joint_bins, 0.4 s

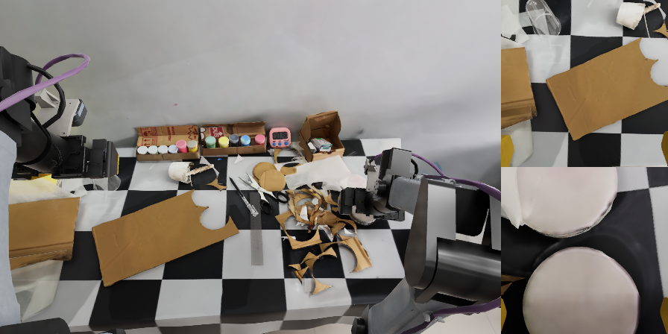R joints -18 91 44 -15 -4 -7, 334 -328 33, 47 -8 -88, -18 -98 -1, 93. L joints 12 77 97 -83 6 12, 274 273 303, 47 -1 -88, -2 -100 0, 93. Camera -110 2 723, 66 -5 -75, -7 -100 0

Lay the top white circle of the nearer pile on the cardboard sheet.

128 128 128 129 128 128 255 128 128 128 128 128 128 255
